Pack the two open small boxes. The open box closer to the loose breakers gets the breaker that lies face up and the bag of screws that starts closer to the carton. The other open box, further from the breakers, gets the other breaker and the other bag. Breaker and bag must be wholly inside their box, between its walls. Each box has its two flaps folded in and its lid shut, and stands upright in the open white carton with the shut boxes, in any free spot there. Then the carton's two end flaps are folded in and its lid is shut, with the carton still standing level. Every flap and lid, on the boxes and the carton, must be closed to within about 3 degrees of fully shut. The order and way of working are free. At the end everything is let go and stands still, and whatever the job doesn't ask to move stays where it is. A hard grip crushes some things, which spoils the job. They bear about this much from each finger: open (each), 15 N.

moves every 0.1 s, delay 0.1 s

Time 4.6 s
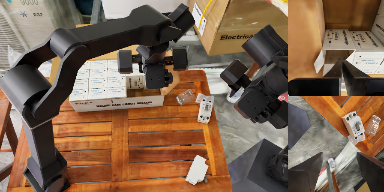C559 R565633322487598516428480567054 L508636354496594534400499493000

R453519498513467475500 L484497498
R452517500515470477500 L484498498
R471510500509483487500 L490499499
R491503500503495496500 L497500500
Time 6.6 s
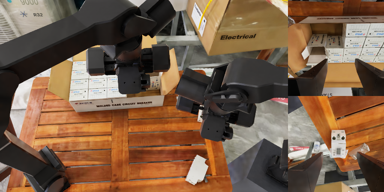C559 R548641321509595531404500528054 L494618339496594535400499493044

R505539513500498500492
R502539506500499500492
R500523501
R501508500
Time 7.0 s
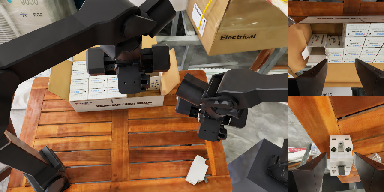C559 R549655325508595532404499526045 L494618339496594535400499493044

R501501500500500500474
R501501500500500499476
R500500500500500500490
R500500500500500500495
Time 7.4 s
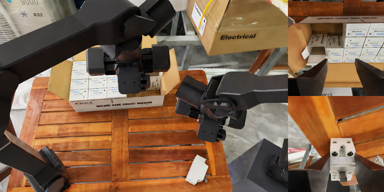C559 R549656325508595532404499527028 L494618339496594535400499493044

R500500500500500500495
R500500499500500500495
R500500499500500500505
hold
R499472500
R499444499
R487447496501507509500
R478467494502513518500
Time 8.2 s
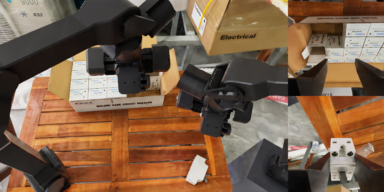C559 R548643325507595532404498528028 L494618339496594535400499493044

R471483494501524530500
R471489494499531537500
R469495493495533539500
R466497492492531539500
